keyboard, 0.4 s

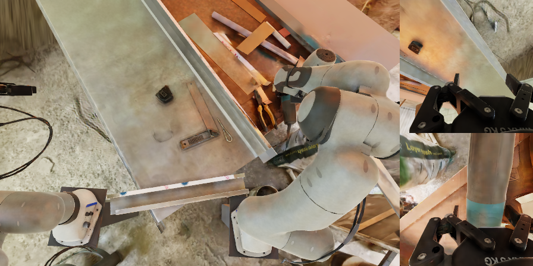R 435 961 465, 0 100 0, -100 0 3, 87. L -543 575 310, 3 88 46, -100 -1 9, 88. Camera 955, 0 96 28, 100 0 0

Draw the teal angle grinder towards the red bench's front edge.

R> s1 x40
